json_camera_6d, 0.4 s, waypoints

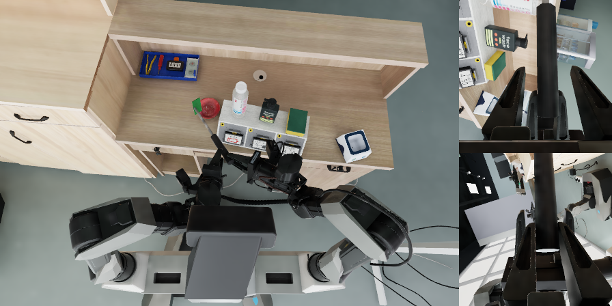R 6 15 741, -87 -38 31, 4 58 82, 20. L -27 10 746, 21 -81 55, -4 -57 -82, 41. Camera 1018, 1 -33 -94
{"right": {"position": [0.006, 0.015, 0.741], "rotation": [0.491, -0.724, 0.485, 0.044, 0.576, 0.816], "gripper": 0.020}, "left": {"position": [-0.027, 0.010, 0.746], "rotation": [-0.977, -0.151, 0.151, -0.038, -0.573, -0.819], "gripper": 0.041}}

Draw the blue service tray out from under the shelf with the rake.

{"right": {"position": [0.006, 0.015, 0.740], "rotation": [0.494, -0.724, 0.482, 0.044, 0.574, 0.818], "gripper": 0.000}, "left": {"position": [-0.030, -0.006, 0.760], "rotation": [-0.976, -0.141, 0.164, -0.056, -0.567, -0.822], "gripper": 0.040}}
